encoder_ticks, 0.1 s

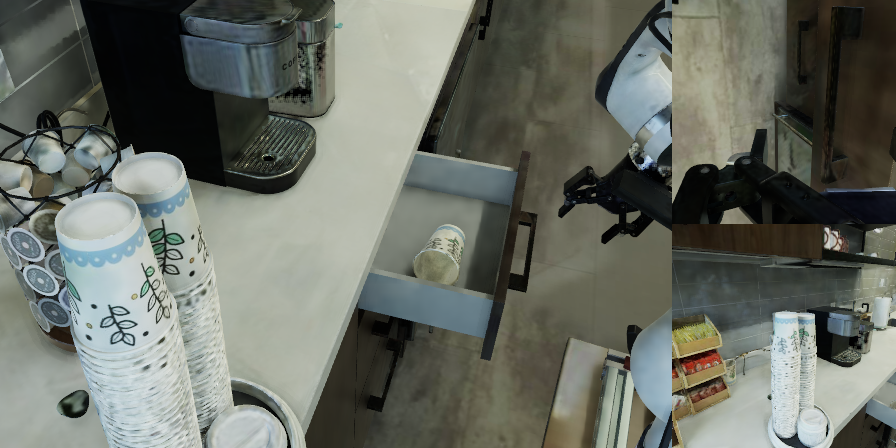R joints -52 15 -23 -137 56 140 -40, 180 -456 -26, 42 6 -90, 90 11 43, 88. Camera 206 526 763, 32 -68 -66, -91 -42 0
1460,2216,1782,484,2684,3647,1596,88

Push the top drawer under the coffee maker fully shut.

1438,2326,1809,547,2766,3654,1523,88
